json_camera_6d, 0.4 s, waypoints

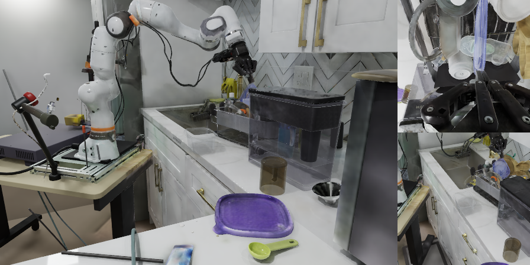R 226 -226 1212, 34 94 -10, 84 -25 49, 3. Camera 368, 0 -96 -27
{"arm": {"position": [0.226, -0.226, 1.212], "rotation": [-0.430, 0.251, 0.867, 0.837, -0.249, 0.487], "gripper": 0.003}}

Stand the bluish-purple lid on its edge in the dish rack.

{"arm": {"position": [0.232, -0.213, 1.218], "rotation": [-0.426, 0.259, 0.867, 0.833, -0.263, 0.487], "gripper": 0.000}}
